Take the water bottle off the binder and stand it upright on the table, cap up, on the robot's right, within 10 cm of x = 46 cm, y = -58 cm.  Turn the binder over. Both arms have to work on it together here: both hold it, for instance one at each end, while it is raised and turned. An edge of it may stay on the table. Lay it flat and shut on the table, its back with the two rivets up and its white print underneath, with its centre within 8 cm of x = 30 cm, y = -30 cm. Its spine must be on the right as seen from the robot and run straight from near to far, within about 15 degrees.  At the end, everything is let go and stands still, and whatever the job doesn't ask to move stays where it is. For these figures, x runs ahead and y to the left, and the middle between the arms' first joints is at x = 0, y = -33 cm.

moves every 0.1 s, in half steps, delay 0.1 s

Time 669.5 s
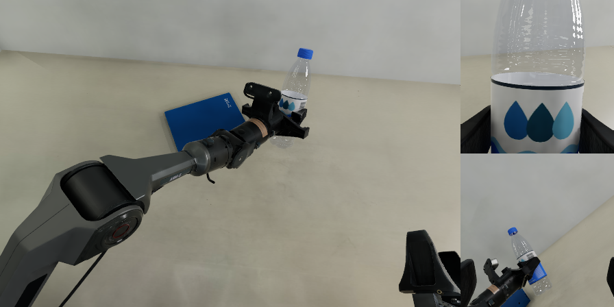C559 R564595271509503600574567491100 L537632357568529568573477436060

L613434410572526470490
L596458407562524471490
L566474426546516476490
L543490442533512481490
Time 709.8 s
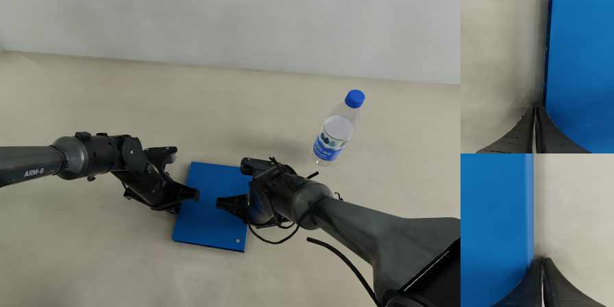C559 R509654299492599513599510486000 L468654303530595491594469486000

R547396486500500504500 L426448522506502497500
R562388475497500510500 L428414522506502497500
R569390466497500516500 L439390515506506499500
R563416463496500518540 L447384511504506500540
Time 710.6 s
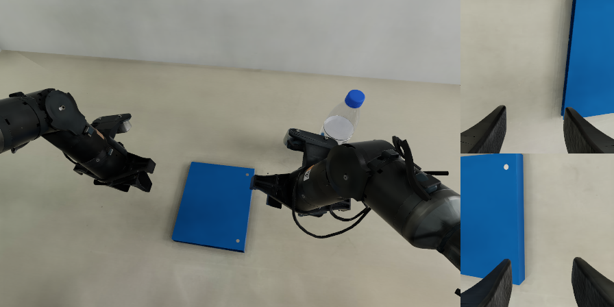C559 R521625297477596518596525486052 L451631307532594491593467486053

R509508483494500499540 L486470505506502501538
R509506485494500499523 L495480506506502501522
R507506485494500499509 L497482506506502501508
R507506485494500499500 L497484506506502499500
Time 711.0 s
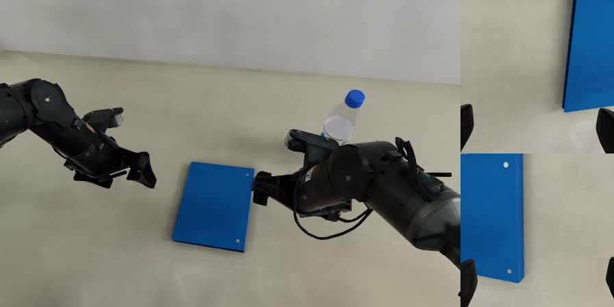C559 R521626296477596517596526487099 L449628307531595491594468486098

R507504485494500499500 L497484506506502499500
R507506485494500499500 L497484506506502499500
R507506485 L499484506506502499500
R507504487 L499484506506502499500
R507504487 L499484506506502499500
R507504487 L499484506506502499500
R507504487 L499484506506502499500
R507504487 L499484506506502499500
R507504489 L499486506
R505504492 L498490504
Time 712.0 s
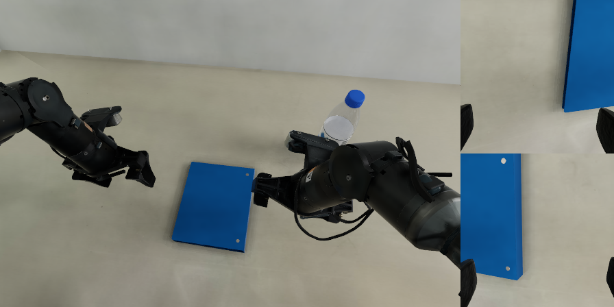C559 R522626295477596516596525486099 L449627307532595492594467486098

R504502496 L498494502
L500496502
hold
hold
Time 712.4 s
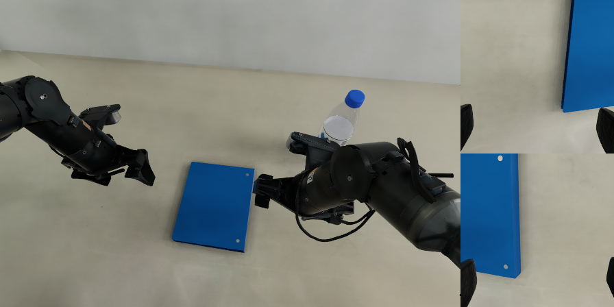C559 R522626295477596515596525486099 L449627308532595493593467486098

hold
hold
hold
hold
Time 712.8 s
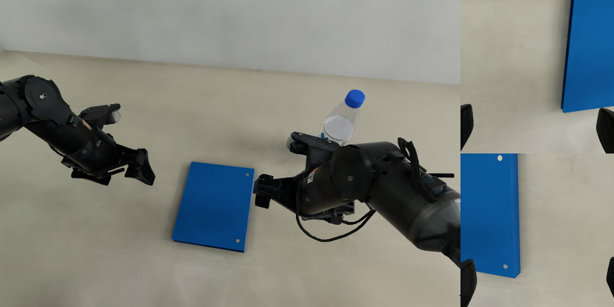C559 R522626295477596515596525486099 L449626308532595493593467485098

hold
hold
hold
hold
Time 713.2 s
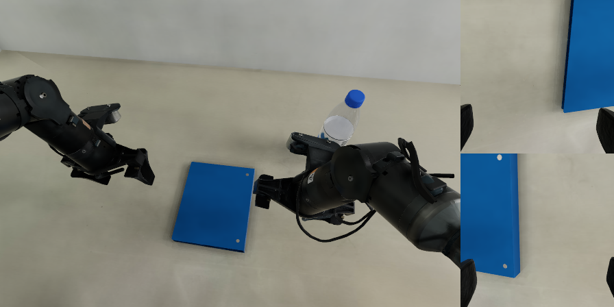C559 R522626295477596515596525486099 L449626308532595493593468485098

hold
hold
hold
hold
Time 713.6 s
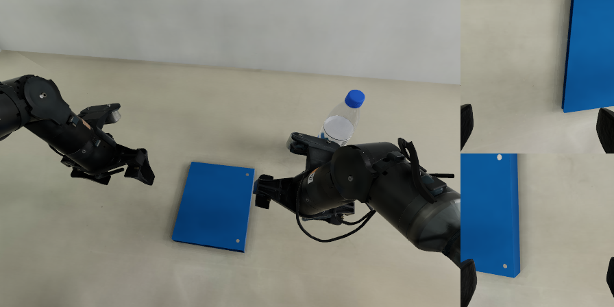C559 R522626295477596515596525486099 L449626308532595493593468485098

done
